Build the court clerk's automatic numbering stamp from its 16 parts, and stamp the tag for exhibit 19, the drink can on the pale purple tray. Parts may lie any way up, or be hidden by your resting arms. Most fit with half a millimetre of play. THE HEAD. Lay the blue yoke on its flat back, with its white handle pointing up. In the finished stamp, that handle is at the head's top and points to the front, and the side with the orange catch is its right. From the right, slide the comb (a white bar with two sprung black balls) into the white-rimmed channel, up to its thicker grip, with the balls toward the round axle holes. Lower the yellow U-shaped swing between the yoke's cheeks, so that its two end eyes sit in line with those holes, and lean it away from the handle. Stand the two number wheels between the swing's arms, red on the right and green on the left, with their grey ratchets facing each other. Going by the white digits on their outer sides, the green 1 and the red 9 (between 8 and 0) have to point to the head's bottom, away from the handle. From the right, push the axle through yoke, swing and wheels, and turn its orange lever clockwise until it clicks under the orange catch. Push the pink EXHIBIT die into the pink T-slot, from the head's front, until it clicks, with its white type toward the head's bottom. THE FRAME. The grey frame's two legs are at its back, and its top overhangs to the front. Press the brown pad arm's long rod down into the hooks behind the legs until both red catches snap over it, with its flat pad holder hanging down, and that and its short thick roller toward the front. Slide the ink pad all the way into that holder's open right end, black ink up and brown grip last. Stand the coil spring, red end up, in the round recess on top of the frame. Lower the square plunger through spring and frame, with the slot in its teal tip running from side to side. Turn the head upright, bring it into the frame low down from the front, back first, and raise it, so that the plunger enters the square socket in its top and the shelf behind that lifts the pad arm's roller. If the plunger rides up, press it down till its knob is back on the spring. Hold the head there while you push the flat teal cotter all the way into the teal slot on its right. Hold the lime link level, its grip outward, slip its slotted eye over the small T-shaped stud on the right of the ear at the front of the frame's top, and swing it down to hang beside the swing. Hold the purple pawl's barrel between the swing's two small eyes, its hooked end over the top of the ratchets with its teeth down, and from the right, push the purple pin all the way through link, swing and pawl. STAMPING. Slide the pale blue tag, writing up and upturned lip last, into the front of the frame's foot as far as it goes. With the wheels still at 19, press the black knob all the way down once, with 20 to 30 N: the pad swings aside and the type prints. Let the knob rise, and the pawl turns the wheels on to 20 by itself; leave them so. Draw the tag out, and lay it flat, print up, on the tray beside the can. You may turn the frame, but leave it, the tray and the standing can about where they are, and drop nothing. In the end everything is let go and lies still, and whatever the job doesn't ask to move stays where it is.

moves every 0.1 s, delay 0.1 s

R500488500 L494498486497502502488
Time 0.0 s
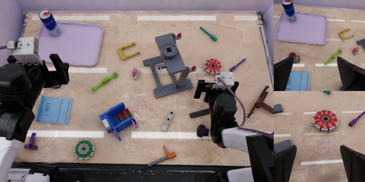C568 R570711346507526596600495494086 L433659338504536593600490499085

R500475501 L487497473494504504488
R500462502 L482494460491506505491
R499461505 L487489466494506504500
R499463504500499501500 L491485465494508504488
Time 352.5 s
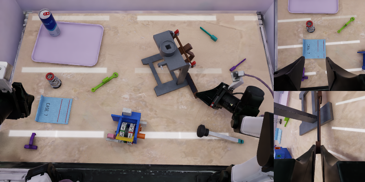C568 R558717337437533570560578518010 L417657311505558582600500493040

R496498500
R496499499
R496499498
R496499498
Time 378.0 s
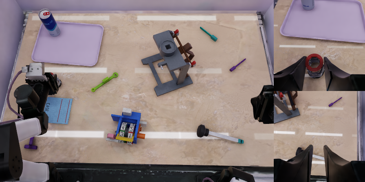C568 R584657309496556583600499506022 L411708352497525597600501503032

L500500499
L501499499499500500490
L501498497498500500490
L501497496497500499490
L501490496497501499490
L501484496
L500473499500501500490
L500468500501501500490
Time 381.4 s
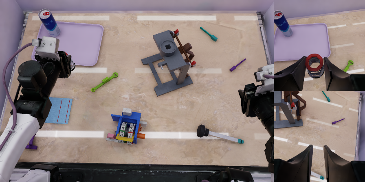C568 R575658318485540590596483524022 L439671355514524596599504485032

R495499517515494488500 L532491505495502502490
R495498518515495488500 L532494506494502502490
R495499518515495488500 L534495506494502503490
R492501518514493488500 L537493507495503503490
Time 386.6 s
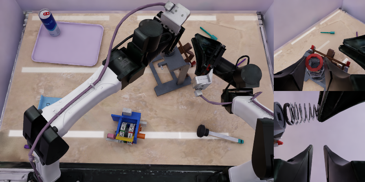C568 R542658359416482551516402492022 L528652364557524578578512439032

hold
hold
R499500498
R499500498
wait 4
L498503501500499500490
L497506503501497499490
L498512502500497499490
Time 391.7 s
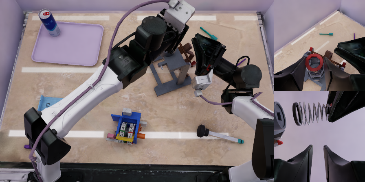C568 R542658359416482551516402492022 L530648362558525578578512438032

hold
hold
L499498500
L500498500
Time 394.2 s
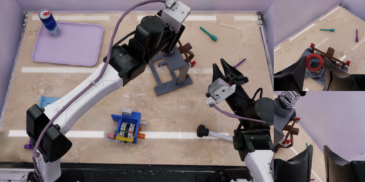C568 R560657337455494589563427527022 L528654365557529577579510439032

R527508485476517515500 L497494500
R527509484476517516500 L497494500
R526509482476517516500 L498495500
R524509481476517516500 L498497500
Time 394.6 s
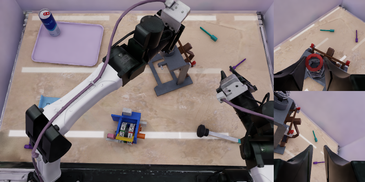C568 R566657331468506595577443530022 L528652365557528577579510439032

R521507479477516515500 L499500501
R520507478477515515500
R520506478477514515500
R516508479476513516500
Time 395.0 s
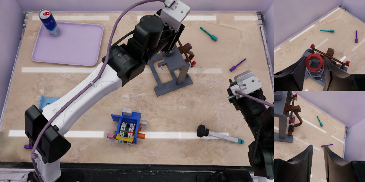C568 R572658324480521596588460527022 L528652364557528577579510439032

R512510479475510517500
R510509478476510517500
R512509478476511517500
R511507479478510516500
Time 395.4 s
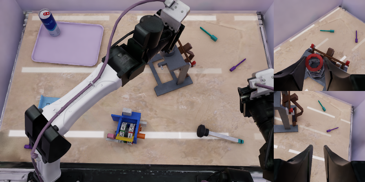C568 R577658317488536592596479520022 L528652364557528577579510439032

R509503482481509514500
R506501485485506512500
R504500489489504509500
R504499493491503507500
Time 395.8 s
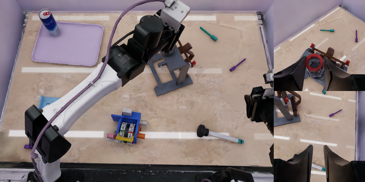C568 R581658312493549587599492512022 L528653364557528577579510439032

R504497496493502505500
R504494498495502504500
R505494499496502504500
R506493498496503504500
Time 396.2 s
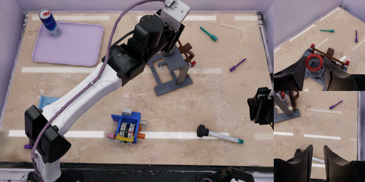C568 R583659309495554584600497508022 L528652364557528577579510439032

R504493500497501503500
R501493502
R498495504
R498495504
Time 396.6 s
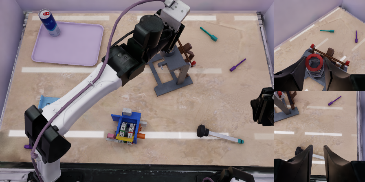C568 R584659308497557582600499505022 L528652364557528577579510439032

R499493505
R499493505
R499494505
R500497503
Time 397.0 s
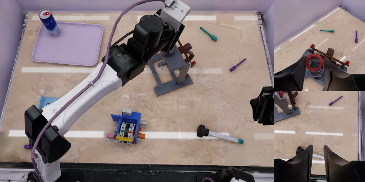C568 R584657309495557582600500506022 L528652364557528577579510439032

hold
hold
hold
hold
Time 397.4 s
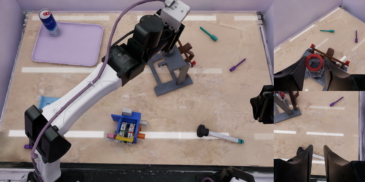C568 R584657309494557582600500507022 L528652364557528577579510439032

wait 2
L503502498502500500490
L506504497504500499490
L504509497504500500490
L503516496504499501490
L503518494502500502490
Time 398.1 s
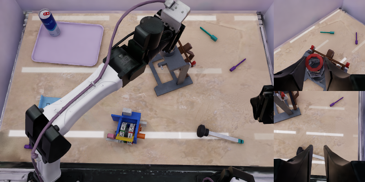C568 R584657309494557582600500507022 L528654365557527578579510440032

L504512494501500501490
L504507494
L504507495
L506507495
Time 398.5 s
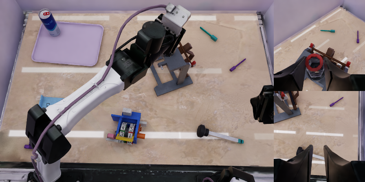C568 R584657309494557582600500507022 L529656364556526579580510441032

L507507494
L509508493
L505505494501502500490
L502502495501503500490
L502503495501504500490
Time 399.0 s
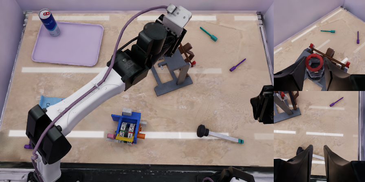C568 R584657309494557582600500507022 L529655364555526580580511441032

L502504495501504501490
L501505495501503501490
L501504495500503501490
L501505495500503501490
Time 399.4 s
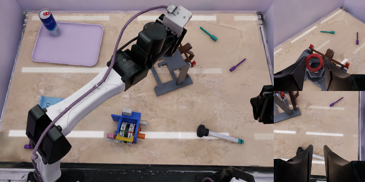C568 R584657309494557582600500507022 L529655364555525579580510441032

L501505495500503501490
L501505495500503501490
L501505495500503502490
L501505496499502502490
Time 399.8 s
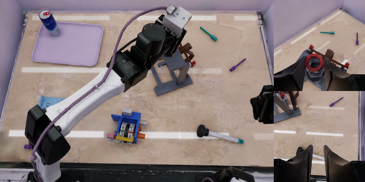C568 R584657309494557582600500507022 L529655364556523579579511440032

L501505497
L500505498
L500505498
L500505498
L500505498
L500505498
L500505498
L500505498
L500504498
L500505499
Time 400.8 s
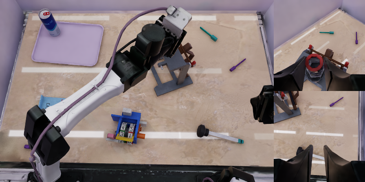C568 R584657309494557582600500507022 L530655363557524579579511439032

L500505499
L500504499
L500504499
L500502500
L500500500500500500490
L500500500500500500526
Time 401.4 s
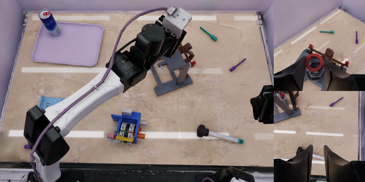C568 R584657309494557582600500507022 L529655363557524578579512439032

L501500500500500499526
L501500500500500499525
L501491503503499497500
L501484507505498495500
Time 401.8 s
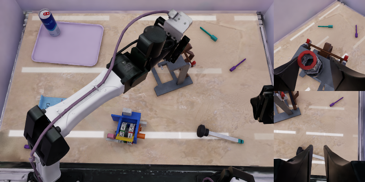C568 R584657309494557582600500507022 L529660361557530576577512437057

L501482507505498495500
L500482507505498495500
L499482502505497495500
L496483498504497495500
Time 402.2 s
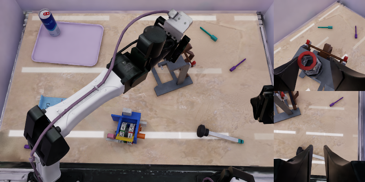C568 R584657309494557582600500507022 L530658362558527577577512437057

L492485492503497496500
L489488487501497497500
L490487487501498497500
L491486489501498497500
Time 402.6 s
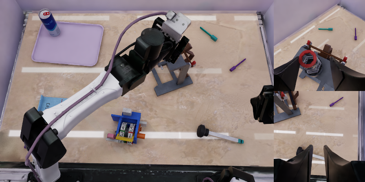C568 R584657309494557582600500507022 L528656359558525578578512438057

L491490491
L490494492500499499500
L490496491
L491495491500500500500
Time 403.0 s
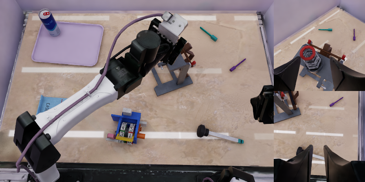C568 R584657309494557582600500507022 L526654357558524578578511439057

L491494491
L493495494
L495496496
L496498497
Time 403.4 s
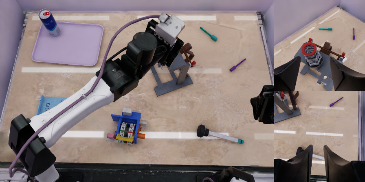C568 R584657309494557582600500507022 L525653356558524578578511439057

L497500498
L497500498
L497499498
L497499498
L497498498
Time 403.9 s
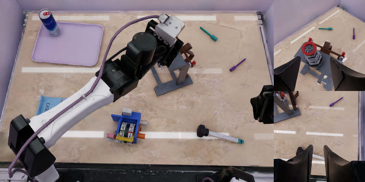C568 R584657309494556582600500507022 L524653356558524578578511439057

L498499498
hold
hold
L500503500
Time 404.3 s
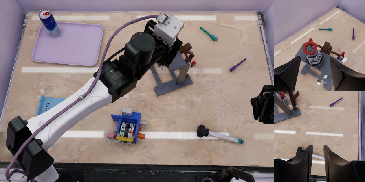C568 R584657309494556582600500507022 L524652355558523578578511439057

L500503500
L500503501
L500502501
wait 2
R498505500499499500500
R497511500497498500500
R494517498495494498500
R492523495492491497500
R489527493490488495500
R486529491489486495500
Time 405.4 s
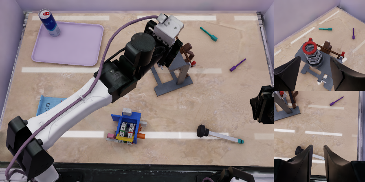C568 R583659309493558581599497511022 L524652355558524578578511439057

R487537489486484492509
R489542487483483489509
R489545486482481487511
R487544485482479487506
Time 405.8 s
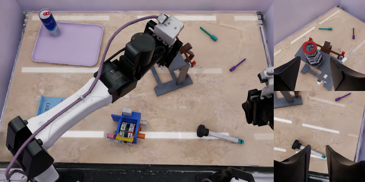C568 R580667308487566574596490526031 L524653355558524578578511439057

R487544484483478487509
R486543484483478487505
R486542484483477487508
R485542483483477487505
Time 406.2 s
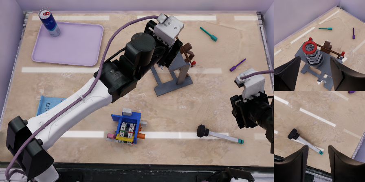C568 R576677307481578560587484547040 L524653355558524578578511439057

R486540482483477487509
R487541482483478487505
R488540481482478487508
R488541480482478487505
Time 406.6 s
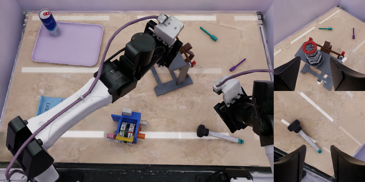C568 R571686306479586546573482566049 L524653355558524578578511439057

R487539484484478487509
R487538488487478488506
R487537489487478488509
R488536488487478488505
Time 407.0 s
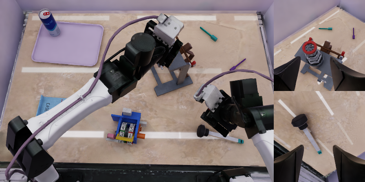C568 R566696304481593531555484582059 L524653355558524578578511439057

R488536487486477488508
R489536484486478488505
R494528485489484490500
R493524485490486492505
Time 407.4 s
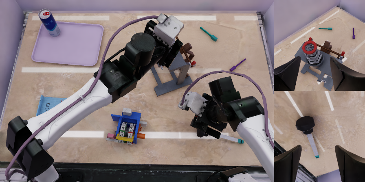C568 R561705303485597517536489593067 L524653355558524578578511439057

R494519486490488494505
R492520485489489494500
R495518484489491495500
R497515485491494496500
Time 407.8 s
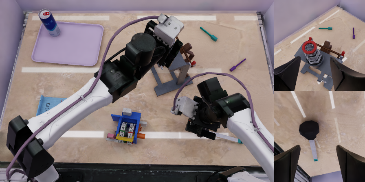C568 R558710303488599510527494596071 L524653355558524578578511439057

R500513486493496497500
R500514485493497497500
R500516484493497498500
R500517483492497498500
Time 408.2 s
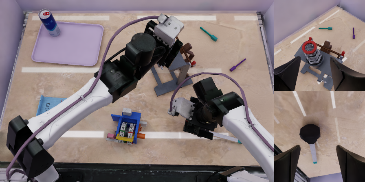C568 R557712303488599509526494597071 L524653355558524578578511439057

R500516483493498498500
R500512484493498498500
R501510484493498498500
R502508484493498498500
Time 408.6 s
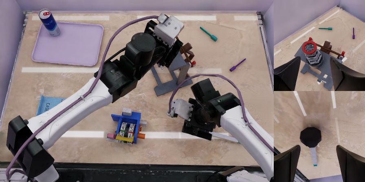C568 R557714303488599509525495597071 L524653355558524578578511439057

R502507483493498498500
R502507483493498498500
R502507483493498498500
R502506484493499498500
R502504486494499498500
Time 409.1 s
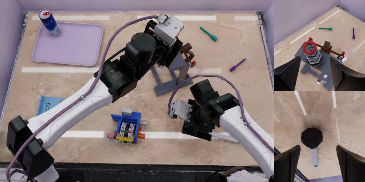C568 R557715301489599506524497597071 L524653355558524578578511439057

R502502490496500499500
R501501494
R501500497
hold
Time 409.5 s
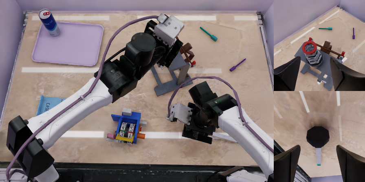C568 R558716299490600502523500597071 L524653355558524578578511439057

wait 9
R498504503502500501500
R496509505
R496513505
R496515506
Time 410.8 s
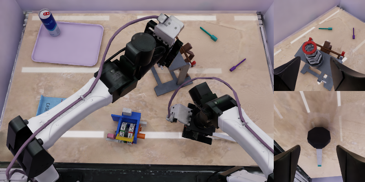C568 R557717299490599503523500597071 L524653355558524578578511439057

R496512505
R496513504
R496512504
R496513503
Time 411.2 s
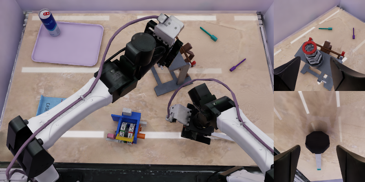C568 R557720299489599504524499597071 L524653355558524578578511439057

R497513501
R497513500
R498512499499499500500
R498509500
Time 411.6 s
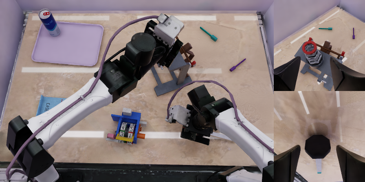C568 R557722299489599504524499597071 L524653355558524578578511439057

R497507501
R497505501
R498505501
R498505501
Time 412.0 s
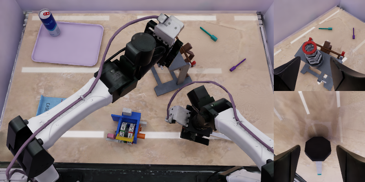C568 R557723299489599503524499597071 L524653355558524578578511439057

R498505500
R498504500
R499502500
hold
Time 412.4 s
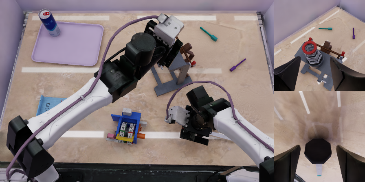C568 R557724299489599503524500597071 L524653355558524578578511439057

hold
R500500500500500500460
R500500500500500500460
R500500500500500500460
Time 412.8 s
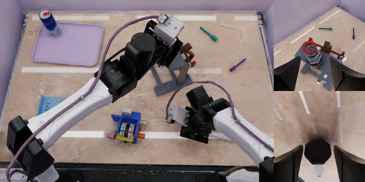C568 R556724299489599503524500597046 L524653355558524578578511439057

R500500500500500500460
R500500500500500500460
R500500500500500500460
R499495502501500500490
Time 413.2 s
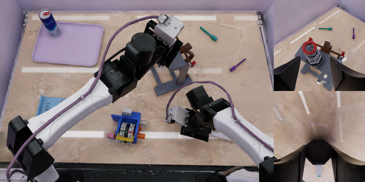C568 R556724299489599503523500597046 L524653355558524578578511439057

R498491504
R499487502
R500482500
R500476501
R500470502
R500469503
R500471502501500500490
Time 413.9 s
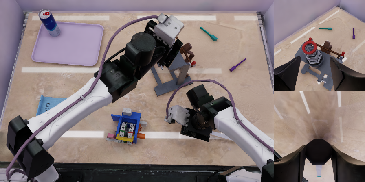C568 R556720299489599503523500597046 L524653355558524578578511439057

R501478500
R501484500
R501488500
R501489501
